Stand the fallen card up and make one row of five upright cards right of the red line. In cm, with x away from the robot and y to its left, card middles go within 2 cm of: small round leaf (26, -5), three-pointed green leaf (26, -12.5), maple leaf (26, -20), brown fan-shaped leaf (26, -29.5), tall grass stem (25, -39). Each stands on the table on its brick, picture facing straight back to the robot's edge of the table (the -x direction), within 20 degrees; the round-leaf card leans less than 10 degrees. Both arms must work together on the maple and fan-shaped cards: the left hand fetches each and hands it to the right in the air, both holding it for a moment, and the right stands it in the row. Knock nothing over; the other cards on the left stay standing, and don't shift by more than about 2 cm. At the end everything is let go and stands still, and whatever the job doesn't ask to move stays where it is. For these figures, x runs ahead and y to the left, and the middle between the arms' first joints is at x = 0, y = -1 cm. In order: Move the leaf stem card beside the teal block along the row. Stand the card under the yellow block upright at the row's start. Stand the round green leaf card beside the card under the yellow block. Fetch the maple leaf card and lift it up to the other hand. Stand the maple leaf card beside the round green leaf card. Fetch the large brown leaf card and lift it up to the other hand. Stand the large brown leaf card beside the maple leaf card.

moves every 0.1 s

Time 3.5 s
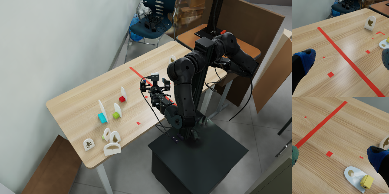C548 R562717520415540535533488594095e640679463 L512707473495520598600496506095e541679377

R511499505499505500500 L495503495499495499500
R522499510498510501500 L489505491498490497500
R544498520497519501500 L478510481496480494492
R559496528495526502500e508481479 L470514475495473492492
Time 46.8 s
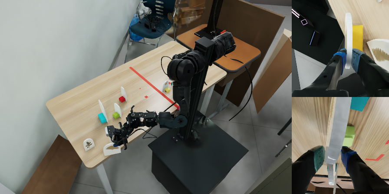C548 R566751523530593522431505573021e600679515 L459744384446582480475508597006e540693392

R496488497
R489474494498502502500 L500493501
R483461494498504504500 L500486500
R474457497494512511500 L502466495502502501495
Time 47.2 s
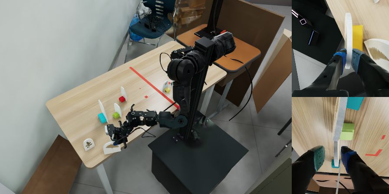C548 R561741519527595515435506576021e599675517 L460740385447583482476506597006e541692391

R471459499490518515500 L506450489505503502495
R470462500488522517500 L509438488505508505495
R468462499489522517500 L513437493506512506495
R469463498488522517500 L515454520500516509495
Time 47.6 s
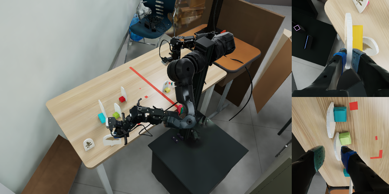C548 R550726518507600493459509591021e601669520 L463718383440580495488497599006e547687385

R469462498487522518500e507485506 L516473544494519512495
R470462499488523518500e508486505 L517490566494522512495
R470463500489523517500 L514492566492521513495
R470467498487522517500 L514495569493521512496e517494502
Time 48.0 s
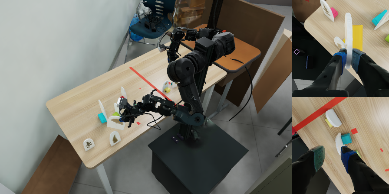C548 R537712516478595478487520597021e603666522 L468712406427568506516508598006e556686388

R470470498487523516500 L513494569493521513495e509492496
R472476499487524514500 L515496567492521512496
R473481497486524513500 L516496567493521512496
R474487497485524512500e500522490 L516497567494521513496
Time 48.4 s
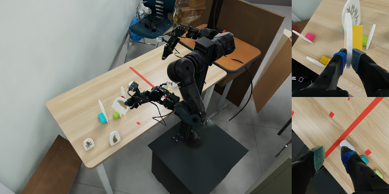C548 R525703516451583474515537592021e604668520 L473710432419555521540526588006e557686388

R475490497485524511500e497528486 L516497568494520514496e483509502
R474495495484524510500 L517501568494520515496e479512504
R474498496484524509500 L517503568494521517496
R475500496484524509505 L519507566494520517496
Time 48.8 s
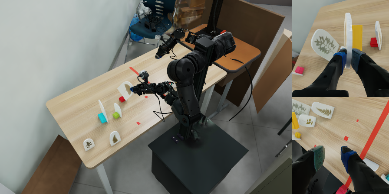C548 R515702516432570479538558572022e602678515 L479710458416537540554545571006e551691392

R475502495483524508505e489533473 L520508565493520518496
R474504495483524508505e483536466 L521510564493519519496
R472504495483525509500 L521510564494519519496
R475509497489516506500 L521511563494519519496e476515529
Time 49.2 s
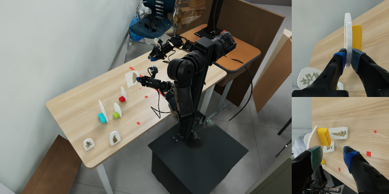C548 R505703515420559490549575545028e597689505 L486713480421522557555564553006e546697400

R477512497494508503500 L519510562494519519496e474513532
R487509501498504500500e483509483 L515507548495515515496
R496503500e488508485 L509505532496509510496
L505502516499504505496
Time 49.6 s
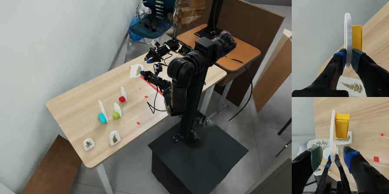C548 R499705514418557493550578538028e591693498 L491716500431510571549579536006e538701410

L503500507
hold
hold
L502499501
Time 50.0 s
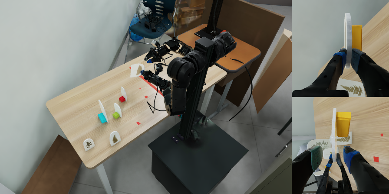C548 R499705514418557493550578538028e591693498 L492716501431509572548580536006e538701411

L502499501
hold
hold
hold
R495503499
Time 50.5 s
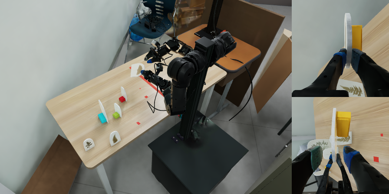C548 R499706514418557493550578538028e590693498 L492715501431509572548580536006e538701411

R490506498
R483510497
R478512497501501500500e479500490
R479511497e480500491
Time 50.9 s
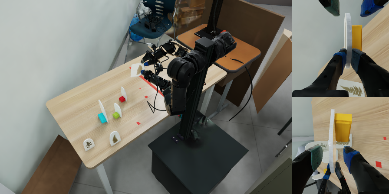C548 R493710512418557493551578538028e585693495 L492715501431509572548580536006e538701411

R482510498
R487507502
R491505501
R495501500501500500472
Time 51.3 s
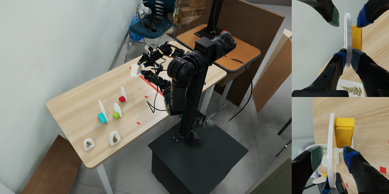C548 R489713512418557493551578536021e581693494 L492715501431509572548580536006e538701411

R498499501501500500472
R499498501501500501486
R499498501501500500495
R499499501501500500495
R499498501501500500495
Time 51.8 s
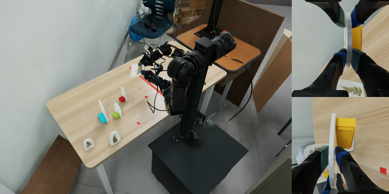C548 R488713512418557493550578537006e581693494 L492715501431509572548580536006e538701411

R500499502
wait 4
L500500500500500500517
L500500500500500500517
L500501500500500500512
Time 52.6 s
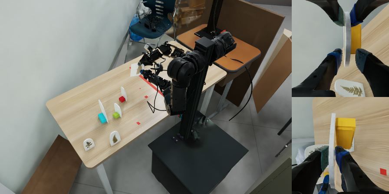C548 R488712513418556494550578538006e581693494 L492715501431509572548580537020e538701411

hold
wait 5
L507499493
L513498486
L523497476
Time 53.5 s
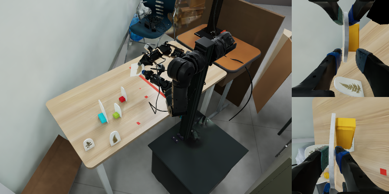C548 R488712513418556494550578538006e581693495 L496715498431508572548579537021e540700408

L528497469
R509500503503497498495 L518498477498502496500
R519501507505493495495 L506500488498505491500
R537501516510487490495 L497495491499508486505
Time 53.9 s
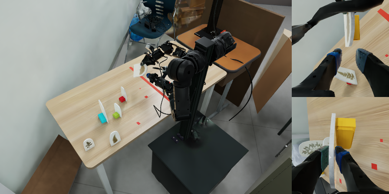C548 R494714514422562490552573544006e585692498 L502715491436516575558574533021e542696399

R550499521514482486495 L497494489498511481505
R556497526516480485495 L498492487498513479506
R557497525516479485495 L498490488498513479500
R557499524516479484495 L498491488498513480506
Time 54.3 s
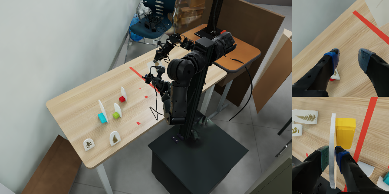C548 R517714523442580484549550571006e596685509 L502714487459536584584551518028e534691390

R557499525516479484495 L498491488498513480505
R557499524516479484495 L497493486497513479506
R558499525516480484495 L497493487497513479500
R558500524515480484495 L496494487497513480506
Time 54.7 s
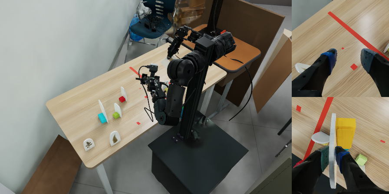C548 R540715532466593489533523591006e607676515 L503711482491547588598520499036e525685385

R558500525515479484495e529472510 L496495487497513480500
R558500525515479484495e530470508 L494497489497509486500
R559500524515479483495 L494498492497506492500
R553505518513478483495 L497500496498503496500
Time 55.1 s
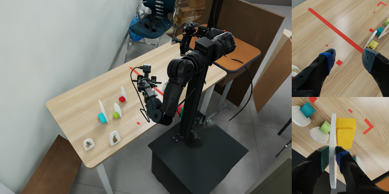C548 R564715542490600502507499600006e618667517 L503710479511550586599500487038e518681384

R549511514512478483495 L497500498e488489497
R538524503508478482495 Le488488497
R530535494504477480495e501497501
R516546482500476480495e488506503
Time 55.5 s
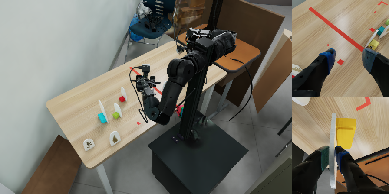C548 R578723544512598513478490597006e622665516 L502710479511550586599500487038e515678383

R510550480499477479495
R504550481498483484495
R506548484497488487495 Le493492499
R505533492498494493495 Le492492499
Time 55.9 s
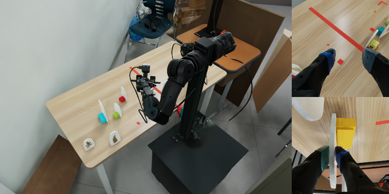C548 R581743537530594518452499588006e614673516 L502710479511550586599500487038e514677383

R502520496499498497495
R501509499
R500503500
R500502498e499497502
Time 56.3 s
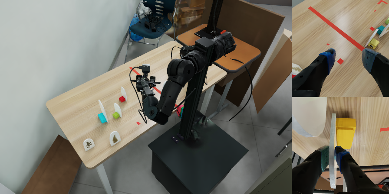C548 R581747537532593517451500587006e612675515 L502710478511550586599500487038e513676383

hold
hold
hold
hold
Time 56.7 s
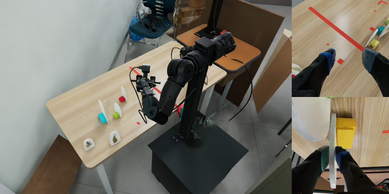C548 R582747536532593517450501587006e612674516 L502710479511550586599500487038e513676383

R500502501
R500505501
R500506501
R500507499
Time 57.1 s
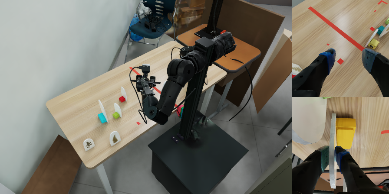C548 R581748537532593518451500587006e611674516 L502710478511550586599500487038e513676383

R500505498500500500517
R501503498500500500517
R500502498500499500513
R500501498
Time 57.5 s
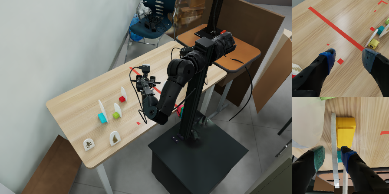C548 R581749537531593518451500587022e611675516 L502710479511550586599500487038e513676383

R501501498
R501502498
R500501498
hold
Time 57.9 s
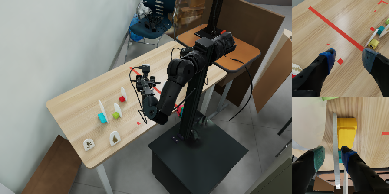C548 R581749537532593518451500587022e611675516 L502710479511550586599500487039e513676383

hold
R498495498
R496489497
R491474496500501502500
R488462497500503505500
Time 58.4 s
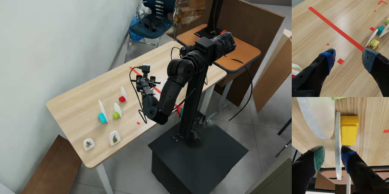C548 R580744534532594516452501588022e614673516 L502710479511550586599500487039e513676383

R486456500501507515506
R490456500502511523506
R494457501502514526512
R493459499502513526510
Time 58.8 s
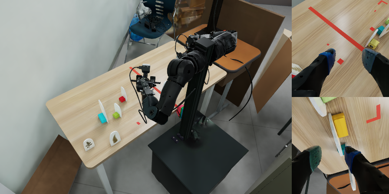C548 R576727534504599515469487594033e625663515 L502710479511550586599500487039e513676383

R496470499501510519509
R498479499500506512505
R499490499500503506500
R500495500
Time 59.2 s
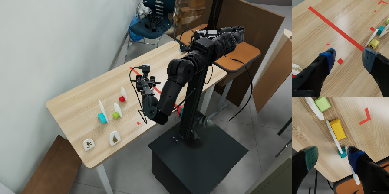C548 R575720534491598516479482596040e632657512 L502710479511550586599500487039e513676383

hold
hold
hold
hold
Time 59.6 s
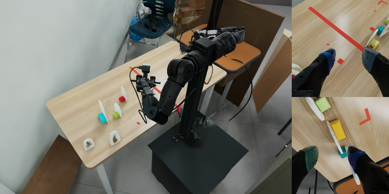C548 R575720534490598516479482596040e632657512 L502710479511550586599500487039e513676383

hold
hold
hold
hold
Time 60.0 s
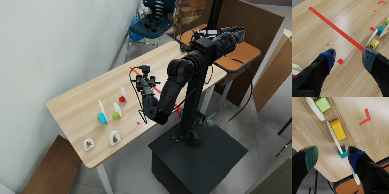C548 R575720534490598516479482596040e632657512 L502710479511550586599500487039e513676383

hold
hold
hold
hold
